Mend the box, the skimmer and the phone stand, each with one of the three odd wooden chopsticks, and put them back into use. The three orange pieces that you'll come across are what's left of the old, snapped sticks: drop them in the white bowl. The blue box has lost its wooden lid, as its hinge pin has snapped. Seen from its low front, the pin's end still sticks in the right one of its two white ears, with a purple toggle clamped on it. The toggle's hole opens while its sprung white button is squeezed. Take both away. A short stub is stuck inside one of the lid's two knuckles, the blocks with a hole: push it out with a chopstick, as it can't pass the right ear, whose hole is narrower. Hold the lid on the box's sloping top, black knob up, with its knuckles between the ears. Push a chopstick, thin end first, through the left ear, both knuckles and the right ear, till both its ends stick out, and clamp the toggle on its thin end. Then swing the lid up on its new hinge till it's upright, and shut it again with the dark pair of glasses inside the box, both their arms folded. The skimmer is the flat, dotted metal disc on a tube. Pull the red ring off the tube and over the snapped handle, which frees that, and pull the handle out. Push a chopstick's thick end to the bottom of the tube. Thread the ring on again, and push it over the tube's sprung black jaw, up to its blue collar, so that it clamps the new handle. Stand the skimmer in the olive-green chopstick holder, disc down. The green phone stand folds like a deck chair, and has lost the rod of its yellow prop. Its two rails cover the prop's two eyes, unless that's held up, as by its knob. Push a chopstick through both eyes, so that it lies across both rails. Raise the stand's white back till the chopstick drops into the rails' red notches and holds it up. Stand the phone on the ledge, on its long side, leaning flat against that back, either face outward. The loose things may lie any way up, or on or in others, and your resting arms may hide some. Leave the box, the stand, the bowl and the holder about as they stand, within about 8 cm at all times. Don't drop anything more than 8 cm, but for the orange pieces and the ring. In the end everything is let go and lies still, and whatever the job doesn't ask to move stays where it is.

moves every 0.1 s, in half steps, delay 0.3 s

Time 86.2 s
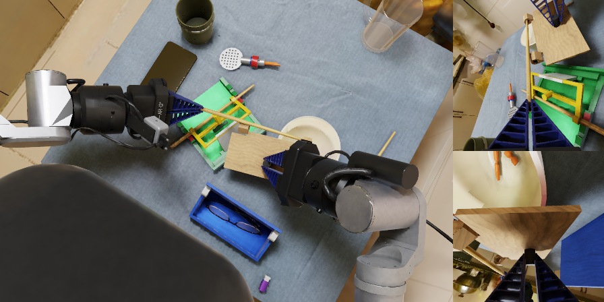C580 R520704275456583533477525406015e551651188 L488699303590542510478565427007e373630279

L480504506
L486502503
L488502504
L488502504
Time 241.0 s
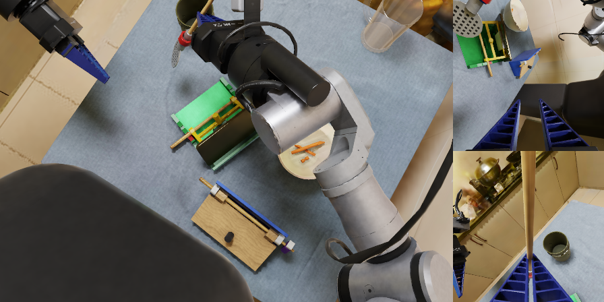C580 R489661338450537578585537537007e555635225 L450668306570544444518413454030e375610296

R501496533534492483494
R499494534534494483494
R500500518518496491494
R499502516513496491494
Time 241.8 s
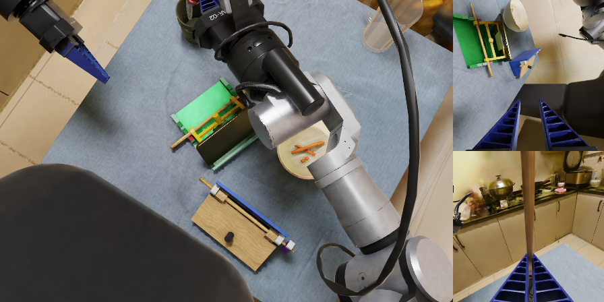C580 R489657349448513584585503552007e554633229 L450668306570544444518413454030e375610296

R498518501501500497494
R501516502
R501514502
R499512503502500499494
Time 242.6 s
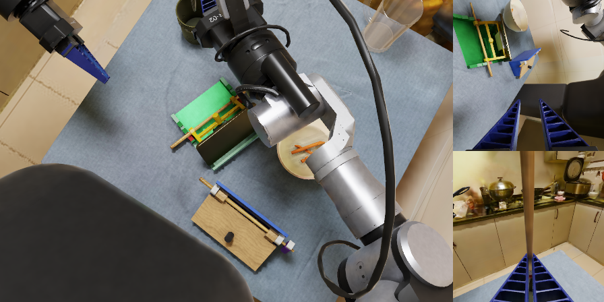C580 R489661350448511584585499553007e553631232 L450668306570544444518413454030e375610296

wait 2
R500526500
R499550498498498501494
R501570497
R502570499
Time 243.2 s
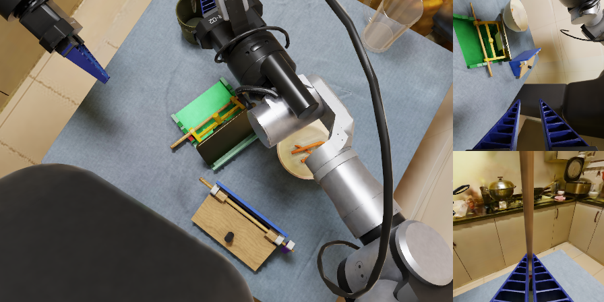C580 R489662350448511585585499553007e552631233 L450668306570544444518413454030e375610296

R502574499
R503572501
R504562500
R504554500
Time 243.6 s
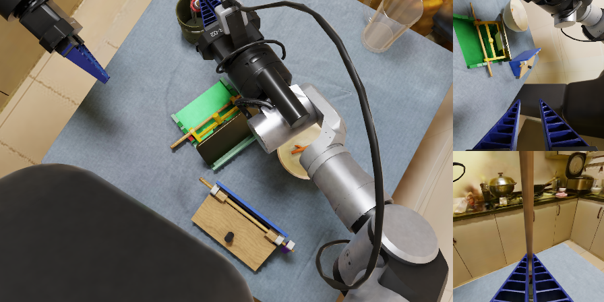C580 R488676350447511584584501554007e548631236 L450668306570544444518413454030e375610296

R503540501
R503532501
R504516500500502500535
R504508498500500500535
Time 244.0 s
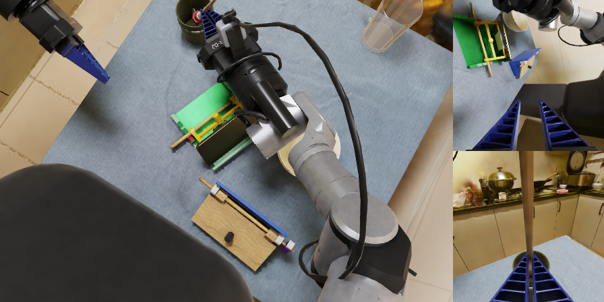C580 R488687350447511584584500554007e540633239 L450668306570544444518413454030e375610296

R502504499500500500526
R500504500501500497506
hold
hold
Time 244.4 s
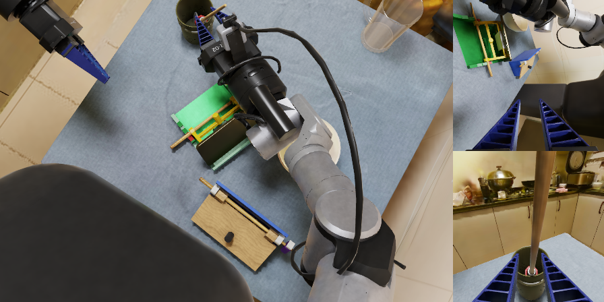C580 R489688350447511584585500553040e537634239 L450668306570544444518413454030e375610296

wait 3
R517498476
R532494452
R520494465
R507490470
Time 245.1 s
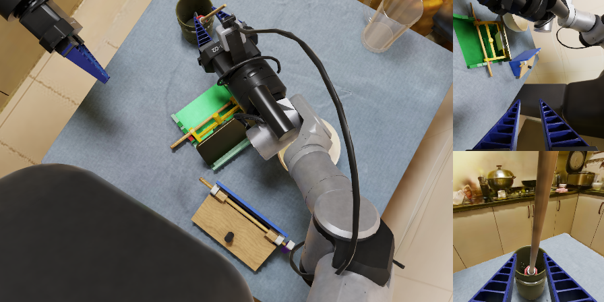C580 R490688348447511584585499553040e540635238 L450668306570544444518413454030e375610296

R516490465
R522494464
R505494479
R505494484
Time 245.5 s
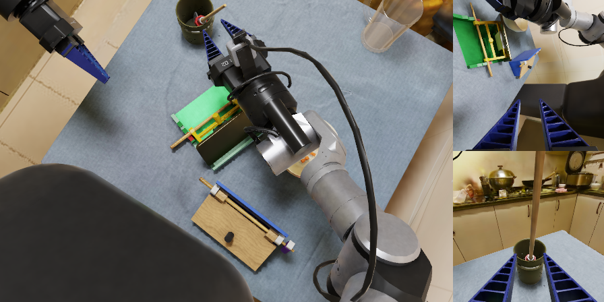C580 R496688340447512584585499553040e549635231 L450668306570544444518413454030e375610296

R511494481
R511496483
R506496486
R505496488
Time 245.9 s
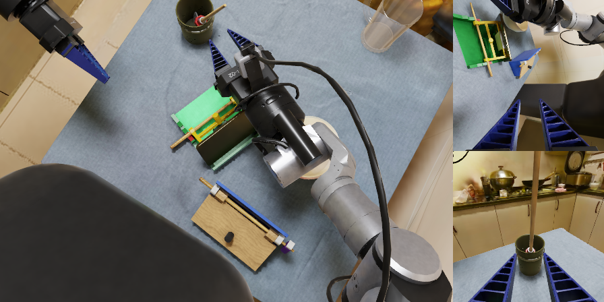C580 R498687336447512584585499553040e554635227 L450668306570544444518413454030e375610296

R506496490
R506496490
R506496490
R504496491
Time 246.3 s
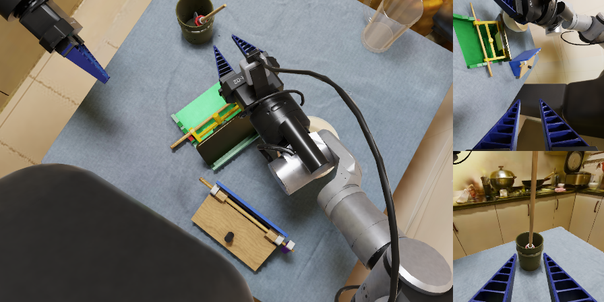C580 R499687334447511584585500553040e557635224 L450668306570544444518413454030e375610296

R502496495
hold
hold
hold
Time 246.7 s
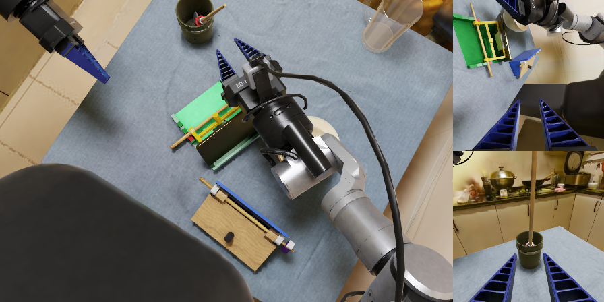C580 R500686332447511584585500553040e558635223 L450668306570544444518413454030e375610296

hold
hold
hold
hold
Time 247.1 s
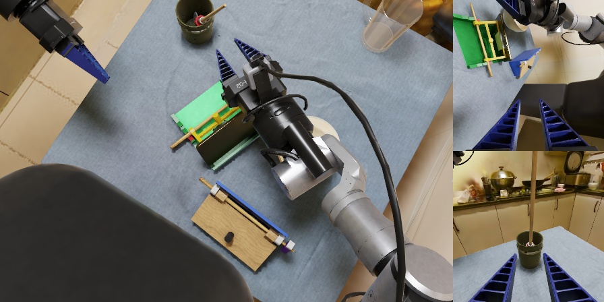C580 R500686332447511584585500553040e558635222 L450668306570544444518413454030e375610296

hold
hold
hold
hold
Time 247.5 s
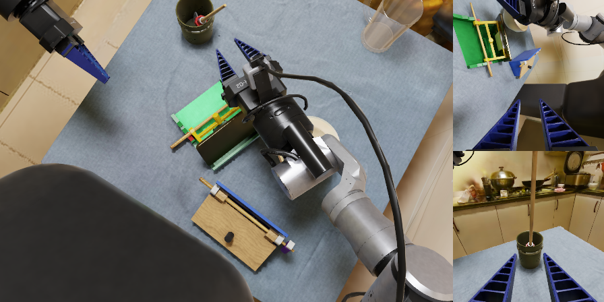C580 R500686332447511584585500553040e558635222 L450668306570544444518413454030e375610296

hold
hold
hold
hold
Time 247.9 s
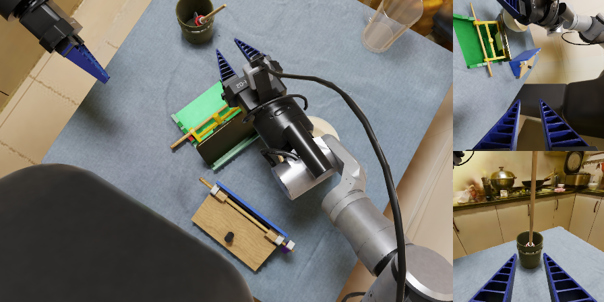C580 R500686332447511584585500553040e558635222 L450668306570544444518413454030e375610296

done
